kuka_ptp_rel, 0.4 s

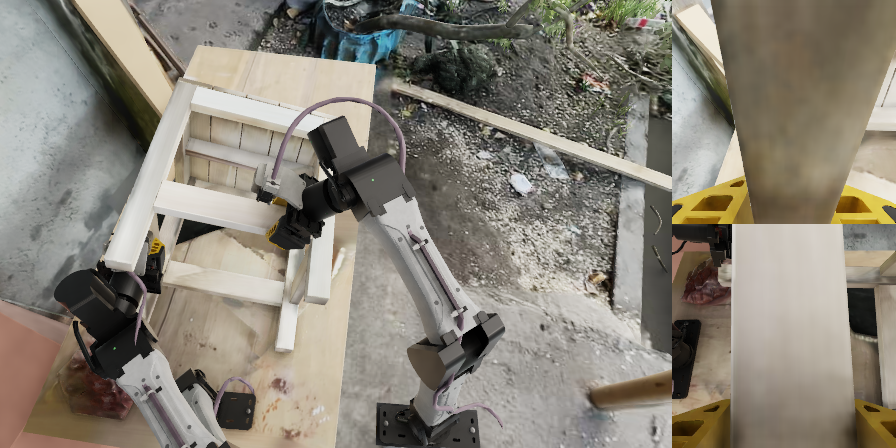R joints 35 103 122 -75 -39 -42, 270 87 340, -1 77 -64, 100 0 -2, 53. L joints 47 39 32 -11 42 27, 254 342 249, 97 7 -23, 1 -97 -25, 23. Camera -81 -38 944, 50 3 -86, 8 -100 1

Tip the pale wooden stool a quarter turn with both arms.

R: PTP_REL {A1 4.08, A2 4.91, A3 6.44, A4 -4.31, A5 2.04, A6 -0.29}
R: GRIP(11.5)
L: PTP_REL {A1 8.76, A2 -4.50, A3 -8.55, A4 2.95, A5 6.05, A6 -1.83}
L: GRIP(0.0)
